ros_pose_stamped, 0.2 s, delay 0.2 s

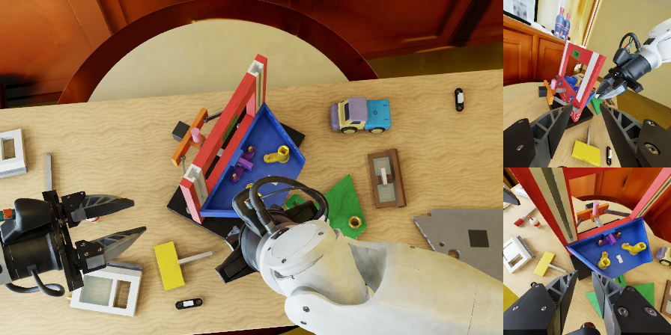R 291 -5 175, 43 26 -87, 50 -87 -1, 23. L 314 151 213, 20 -95 -22, -90 -27 35, 43. Camera 110 14 1064, 29 -4 -96, -12 -99 0
right_pose: {position: {x: 0.2912, y: -0.0050, z: 0.1748}, orientation: {x: -0.934, y: -0.247, z: -0.249, w: 0.072}}
right_gripper: {position: 0.0233}
left_pose: {position: {x: 0.3142, y: 0.1505, z: 0.2132}, orientation: {x: 0.687, y: -0.373, z: 0.405, w: 0.474}}
left_gripper: {position: 0.0434}

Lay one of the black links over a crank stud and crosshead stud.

right_pose: {position: {x: 0.2466, y: 0.0355, z: 0.1452}, orientation: {x: -0.805, y: -0.537, z: -0.213, w: 0.139}}
right_gripper: {position: 0.0223}
left_pose: {position: {x: 0.3143, y: 0.1504, z: 0.2134}, orientation: {x: 0.687, y: -0.373, z: 0.405, w: 0.474}}
